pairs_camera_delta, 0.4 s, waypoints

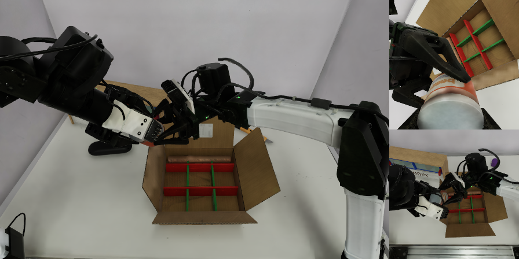R -92 4 533, -86 40 -32, 51 63 -59, 59. L -115 -4 504, 53 32 78, -40 91 -10, 60. Camera 678, 2 -74 -67

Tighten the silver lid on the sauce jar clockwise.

R: position x=+0 y=+2 z=+1 rotation rx=-1.8 ry=+1.1 rz=-1.3 grip=-41 | L: position x=-1 y=+2 z=+2 rotation rx=+2.1 ry=+1.0 rz=+4.3 grip=-41
